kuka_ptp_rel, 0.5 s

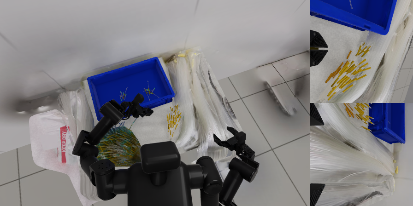R joints 33 -7 -58 -138 -5 39 75, 274 -428 148, 76 35 -55, 40 -92 -2, 103. L joints -39 37 -35 -119 40 73 -35, 428 15 131, 11 -71 -70, -91 -35 21, 4. Camera 16 19 1297, 38 -3 -92, -5 -100 1

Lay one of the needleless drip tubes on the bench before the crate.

L: PTP_REL {A1 8.04, A2 -7.71, A3 -7.76, A4 1.13, A5 -5.22, A6 3.05, A7 3.32}
L: GRIP(0.0)
